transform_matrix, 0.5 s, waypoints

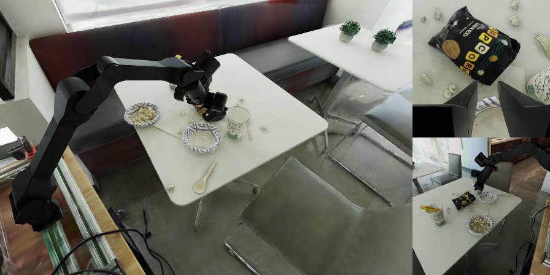R 584 24 124, 53 21 -82, 42 -91 4, 21. Camera 173 -423 622, 46 48 -75, 75 -66 3
matrix: 0.737 0.418 0.531 0.584 0.366 -0.907 0.207 0.024 0.568 0.042 -0.822 0.124; gripper: 0.021

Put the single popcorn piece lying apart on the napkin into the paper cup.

matrix: 0.517 0.818 0.251 0.544 0.732 -0.575 0.366 0.125 0.444 -0.005 -0.896 0.070
